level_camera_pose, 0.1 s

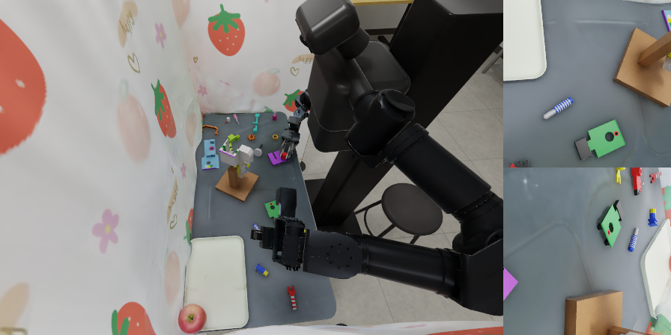R 158 911 692, -35 50 -79, -91 0 41, 22. L 41 700 231, -23 89 38, 97 26 -1, 59. Camera 956, 0 83 56, 100 0 0
R540728423465550421409500541022 L510675308477589538597526499059

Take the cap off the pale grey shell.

R539729423465550421409500541000 L510675308477589538597526499058
